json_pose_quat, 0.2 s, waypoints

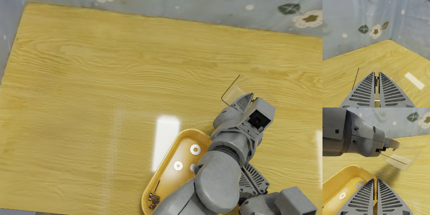R 376 -127 59, 81 22 -54, 12 -97 -23, 7. L 518 -192 86, 62 -56 -55, -67 -74 -1, 10. Camera 341 87 655, 28 -7 -96, -5 -100 6
{"right": {"position": [0.376, -0.127, 0.059], "rotation": [0.129, -0.879, 0.002, -0.459], "gripper": 0.007}, "left": {"position": [0.518, -0.192, 0.086], "rotation": [0.168, 0.821, -0.318, 0.444], "gripper": 0.010}}

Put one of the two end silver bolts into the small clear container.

{"right": {"gripper": 0.002}, "left": {"position": [0.522, -0.197, 0.084], "rotation": [0.168, 0.821, -0.325, 0.439], "gripper": 0.005}}
